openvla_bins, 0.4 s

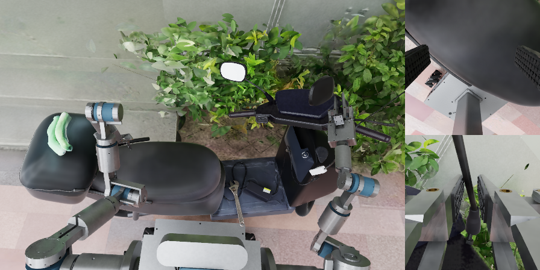R 530 -145 1008, 24 -82 53, 79 -15 -59, 16. L -363 87 1155, -2 46 89, 78 -54 30, 92. Camera 1984, 2 -46 -89

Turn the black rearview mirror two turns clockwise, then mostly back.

142 130 119 146 79 159 39 128 128 128 128 128 128 252
